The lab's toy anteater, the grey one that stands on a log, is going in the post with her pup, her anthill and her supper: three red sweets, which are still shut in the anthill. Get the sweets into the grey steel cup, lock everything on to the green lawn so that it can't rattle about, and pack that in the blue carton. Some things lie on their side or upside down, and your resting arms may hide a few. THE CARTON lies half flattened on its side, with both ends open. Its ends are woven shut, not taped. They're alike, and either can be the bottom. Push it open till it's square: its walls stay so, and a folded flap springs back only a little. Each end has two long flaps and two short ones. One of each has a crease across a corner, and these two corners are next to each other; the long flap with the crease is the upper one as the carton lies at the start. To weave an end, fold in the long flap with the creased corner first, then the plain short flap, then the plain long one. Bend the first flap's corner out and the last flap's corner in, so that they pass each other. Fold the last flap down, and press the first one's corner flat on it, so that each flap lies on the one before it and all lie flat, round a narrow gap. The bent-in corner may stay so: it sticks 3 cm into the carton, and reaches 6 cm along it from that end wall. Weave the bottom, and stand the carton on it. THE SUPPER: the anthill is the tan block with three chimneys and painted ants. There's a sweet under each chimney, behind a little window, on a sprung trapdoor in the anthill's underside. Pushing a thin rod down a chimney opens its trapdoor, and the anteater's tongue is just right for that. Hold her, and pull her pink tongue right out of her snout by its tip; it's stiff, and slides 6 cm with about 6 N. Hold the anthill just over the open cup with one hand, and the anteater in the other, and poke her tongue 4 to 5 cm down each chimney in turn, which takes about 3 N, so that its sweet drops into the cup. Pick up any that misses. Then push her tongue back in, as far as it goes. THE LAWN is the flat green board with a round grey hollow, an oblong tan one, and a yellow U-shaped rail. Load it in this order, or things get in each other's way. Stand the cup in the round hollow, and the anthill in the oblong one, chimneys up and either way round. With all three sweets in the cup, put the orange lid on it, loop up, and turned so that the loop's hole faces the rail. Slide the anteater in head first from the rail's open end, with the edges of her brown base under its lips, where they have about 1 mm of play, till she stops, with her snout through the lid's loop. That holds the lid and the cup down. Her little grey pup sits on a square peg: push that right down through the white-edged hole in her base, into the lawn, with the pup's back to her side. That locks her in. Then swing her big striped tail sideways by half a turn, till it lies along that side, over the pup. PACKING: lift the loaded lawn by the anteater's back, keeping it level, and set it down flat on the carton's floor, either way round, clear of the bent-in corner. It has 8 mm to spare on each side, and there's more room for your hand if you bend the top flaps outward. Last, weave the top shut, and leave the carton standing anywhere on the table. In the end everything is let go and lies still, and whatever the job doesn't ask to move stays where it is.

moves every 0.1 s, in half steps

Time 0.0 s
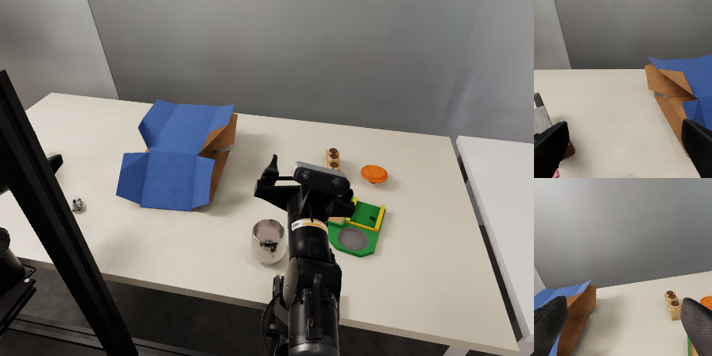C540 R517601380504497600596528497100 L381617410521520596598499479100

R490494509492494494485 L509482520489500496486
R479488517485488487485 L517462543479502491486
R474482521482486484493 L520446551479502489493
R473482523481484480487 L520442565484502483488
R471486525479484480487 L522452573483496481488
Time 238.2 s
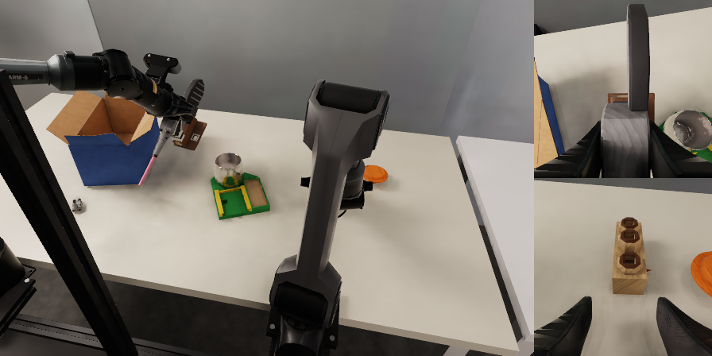C540 R543651431509554584599500490056 L450613444526573563592501461034

R500494508
R499494504
R497494505
R497494505
R497494505
R497494505
R497494505
R499494502
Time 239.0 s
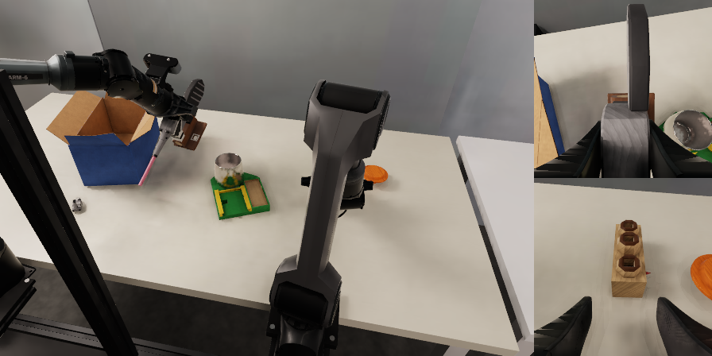C540 R544650431508553584599501490056 L450613444526573563592501461034

hold
hold
hold
R505504519
R508510533504502501500
R509514539
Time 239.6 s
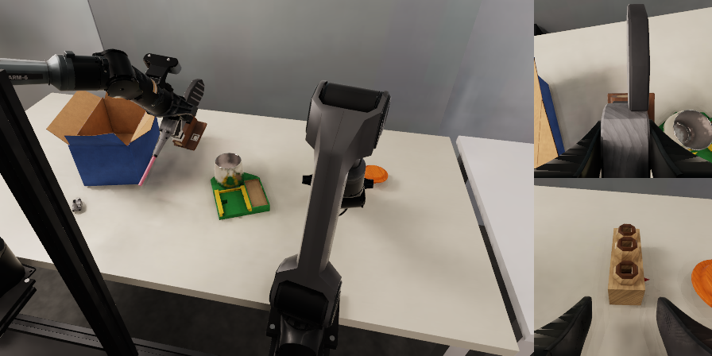C540 R545651435509552585599501489056 L450613444526573563592501461034

R506512535
R505508528
R501508522
R498510519
R498510517
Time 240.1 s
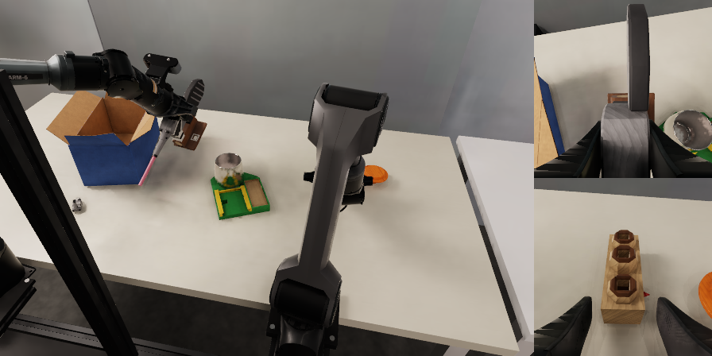C540 R546653440509550586599501489056 L450613444526573563592501461034

R498510517
R497512515
R499512515
R498510509
R497506505
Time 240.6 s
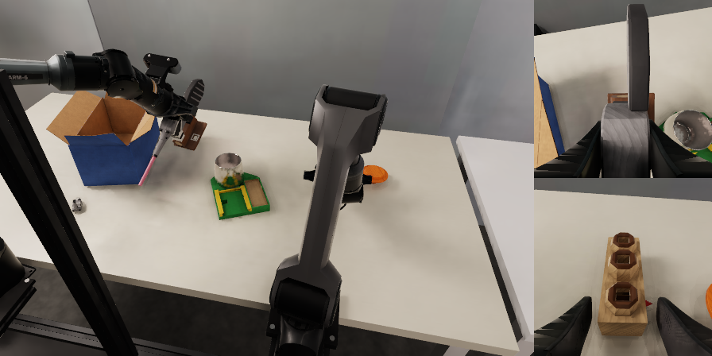C540 R546654443509550586599501489056 L450613444526573563592501461034

R496504501
R496504501
R496504501
R496504501
R496506501
R496506499
R498506499
R498504499
R498504499
R498506499
R498504499
R498504499498500500460
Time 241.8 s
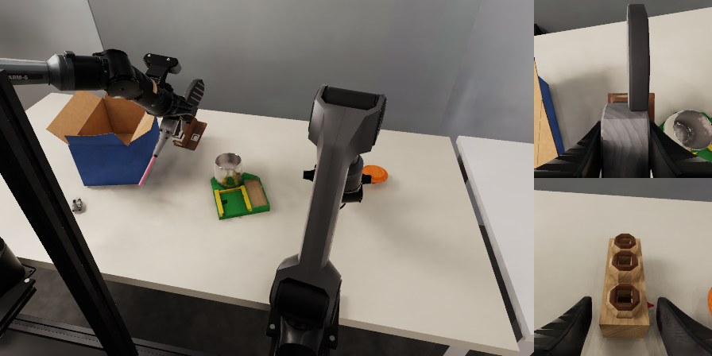C540 R546654443509550586599501489049 L450613444526573563592501461034

R498506499498500500460
R498504499498500500460
R498504499500500500465
R498504499498500500465
R498504499498500500465
R498504499
R498504499
R498504499
R498504499
R498504499
R500504498
R500504498
R500504498
R500504498
R500504498
R500504498
R498504499
R498504499
R485476495498494500490 L521472503508508492490
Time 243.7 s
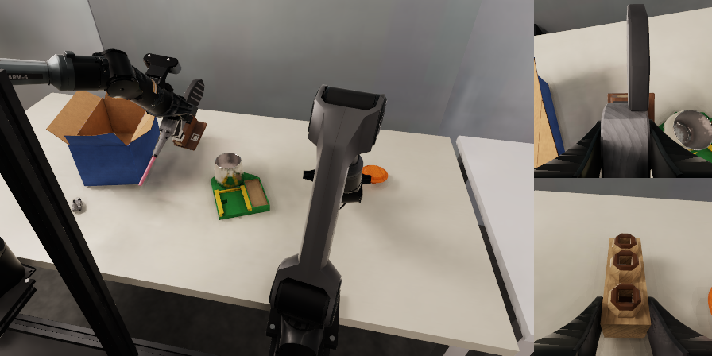C540 R546654443509550586599501489036 L450612444526573563592501461034

R471448490499486502490 L541446509519518483490
R449444483499474504490 L558426511525524476490
R430444482503464503490 L564416511528528473490
R445462486503472503490 L547436509522520480490
R444466482503472503490 L547440507522520480490
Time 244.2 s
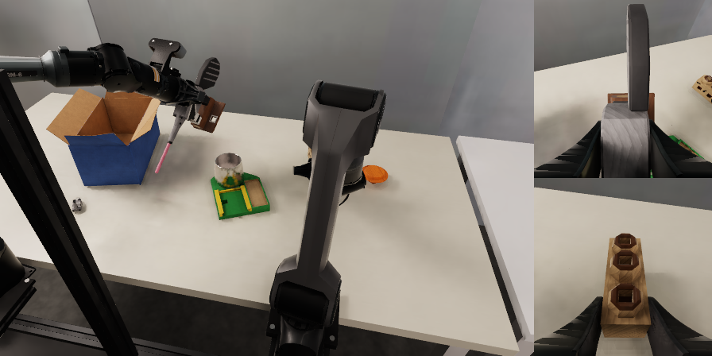C540 R535647440492552585600504507036 L460601445546559567585494447034

R438462482503468505490 L551436508524522478490
R451466485503474505490 L541448507519518483490
R442462483503470505490 L545444506520520481490
R432456481506466507490 L553440506524522478490
R419450480506460509490 L561434504527526475490
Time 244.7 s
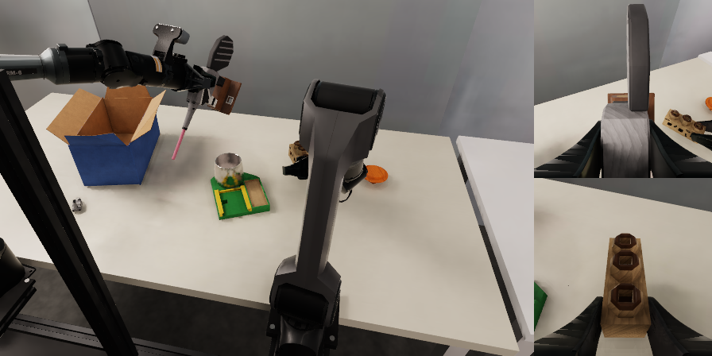C540 R524643437474553581596507527036 L470590447562541567575492435034

R410450478506456509490 L566432503528528473490
R406448477504454509490 L566434501528528473490
R407444479506454509490 L564436499528528473490
R411444480506456509490 L556438495526528473490
R420450482506460509490 L548444495525524476490
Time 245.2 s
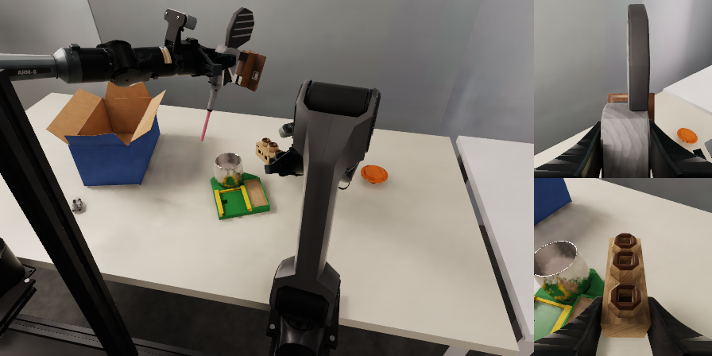C540 R507637432449552569584512553036 L482578446580517558559494420034

R437456484506466507490 L536454496520518479490
R460466489505480505490 L530458495518516481490
R478472495505488503490 L524462496514514482490
R489476498505494503490 L522466497511512485490
R492478500505496503490 L518470498509510487490
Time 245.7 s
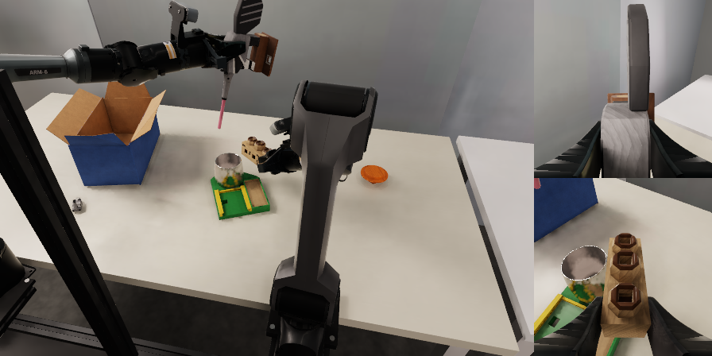C540 R501635431441551563577513562036 L488570445587501550550498413034

R492478500505496503490 L516476498507508488490
R494478499507496502490 L512482499506506490490
R494478499507496502490 L510494500506506490490
R494478499505496503490 L508504498506506490490
R494480499505498503490 L508510498507508488490
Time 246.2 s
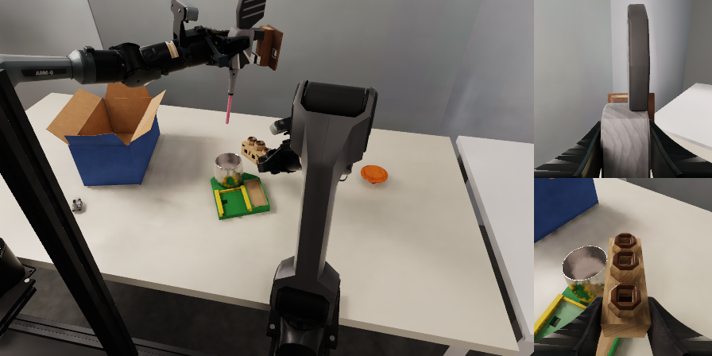C540 R501635431441551563577513562036 L490568444589493545545500411034

R494480499505498503490 L506514499504506491490
R494478499507498502490 L505512503501502494490
R494478499505498503490 L501508504
R494480499505498503490 L501506504
R494480499505498505490 L501506504
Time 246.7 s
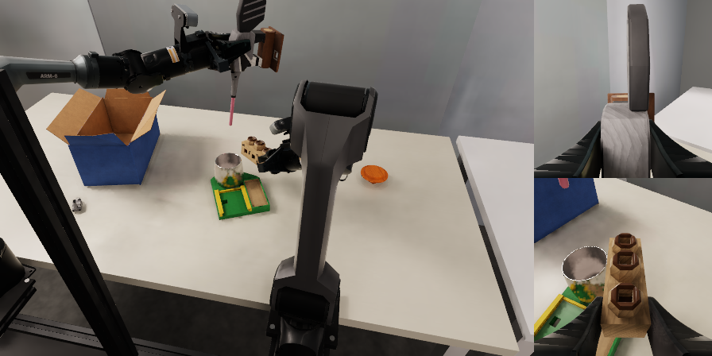C540 R501634431441551563577513562036 L490569443589491544544501410034

R494480499505498503490 L503504503
R494480499505498503490 L503504503
R494480499505498503490 L502506501
R494480499505498503490 L503504503
R494480499505498503490 L503504503
R494480499505498503490 L501504504
R494480499505498503490 L503506503
R494480499505498503490 L502506501
R494484499505498503490 L502506501
R496490501 L501504504
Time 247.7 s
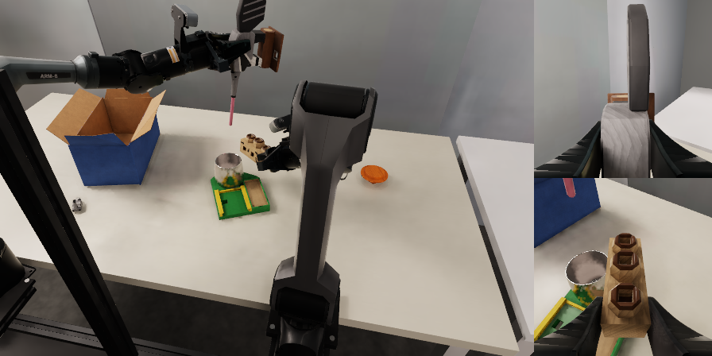C540 R501633431440549563577513563036 L490569443589490544544501410034

R498494500 L501504504
R500496500 L502504501
L502504501
L502504501
L503504503
L503504503
L500504502
L500504502
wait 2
L500504502
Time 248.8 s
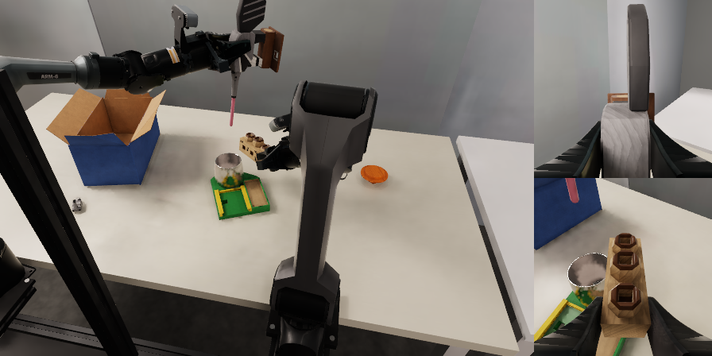C540 R500632431440549563576513563036 L490569443589490544544500410034

hold
L502504501
hold
hold
hold
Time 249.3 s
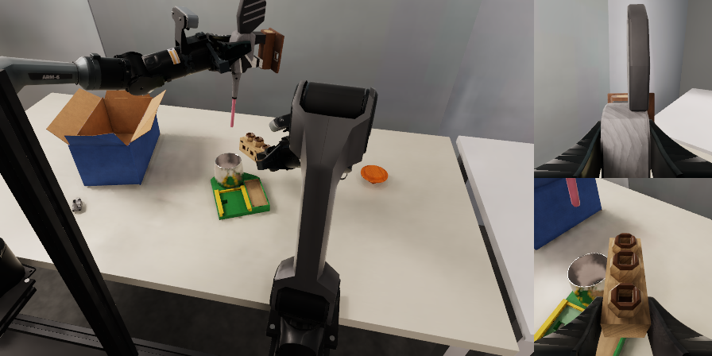C540 R500632431440549563576513563036 L490570444589490544544499410034

hold
R480500486 L498506500
R463500476 L498512500
R463502476 L498514499
R464508478 L498514500
R471510480 L498512500
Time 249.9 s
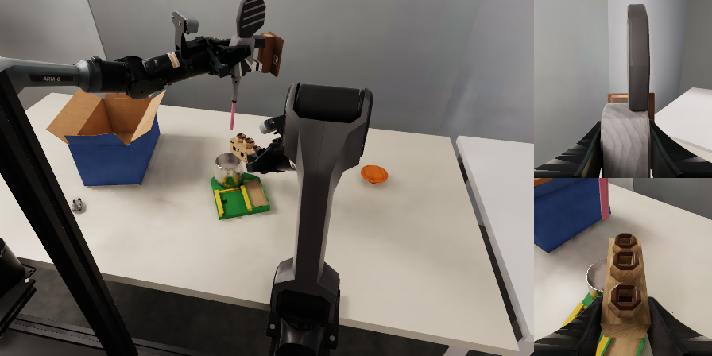C540 R494631427438547563576513564036 L490572443589490544544499410034

R473510482 L498510500
R478510485 L498510500
R483508488 L498508500
R486510495 L500504500
R486510503
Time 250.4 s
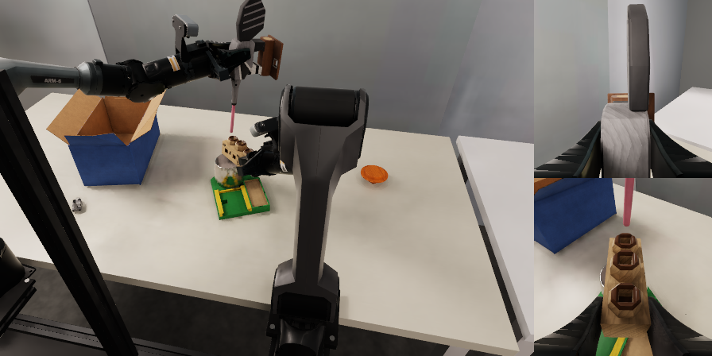C540 R490630425439547564576513563036 L490573443589490544544499410034

R485510508
R486510510
R490508511
R496508509
R499510506
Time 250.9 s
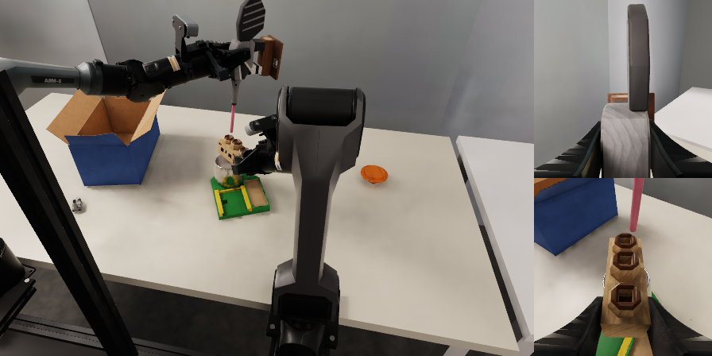C540 R488630425439547564576513564036 L490573443589490544544499410034

R499510506
R499512504
R501512504
R501512504
R501512504
R501512504
R501512504
R501512504
R501510504
R500506502
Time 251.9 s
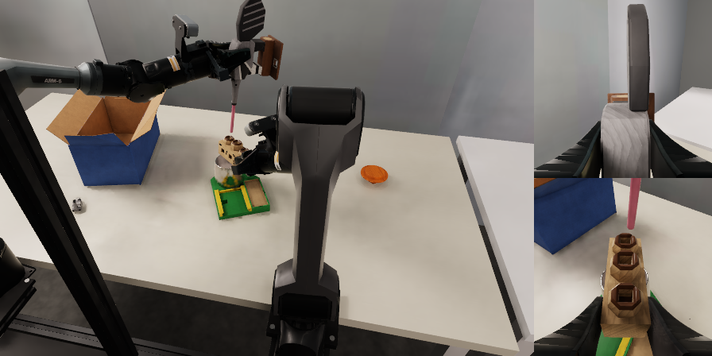C540 R488631426440548564577513563036 L490573443589490544544499410034

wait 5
L494498501
L490494500
L492494502
L494490499
L493498498
